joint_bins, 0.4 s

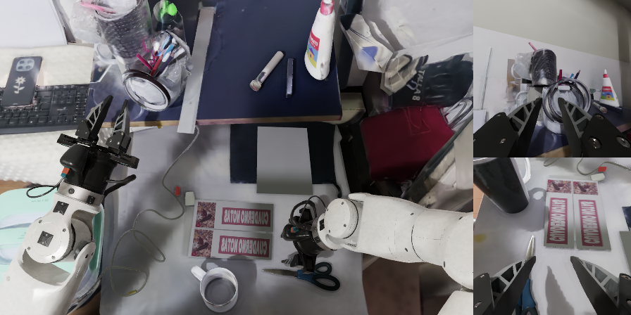R joints 26 -60 -72 -100 72 -6 23, 374 -122 44, 0 47 -88, 100 1 0, 61. L joints 86 -43 -90 -123 -51 10 8, 524 221 424, 92 -30 26, -31 -95 0, 27. Camera 102 -8 1051, 46 1 -89, 3 -100 0

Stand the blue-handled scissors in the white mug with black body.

130 146 117 121 119 115 124 215 128 128 128 128 128 128 128 87
